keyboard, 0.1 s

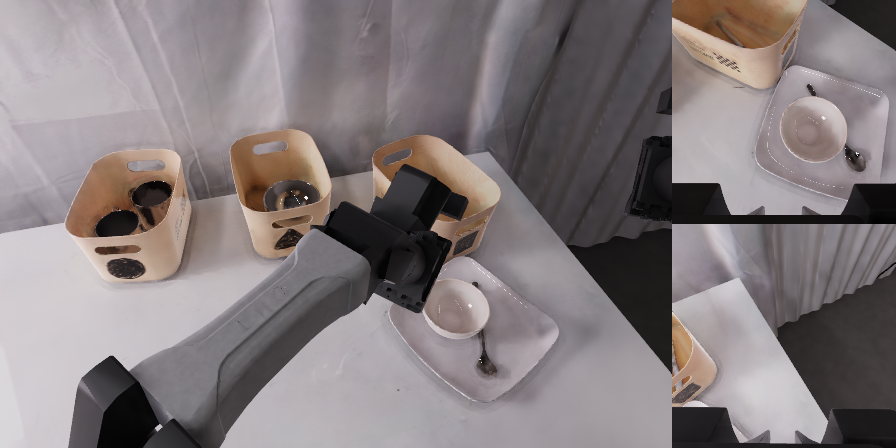R 428 445 455, 20 67 71, 96 1 -27, 21. L 97 527 370, 36 78 51, 84 -3 -55, 32. Camera 703, 0 72 70, 100 0 0

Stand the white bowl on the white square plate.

L> a2 r1 s3 e1 x1
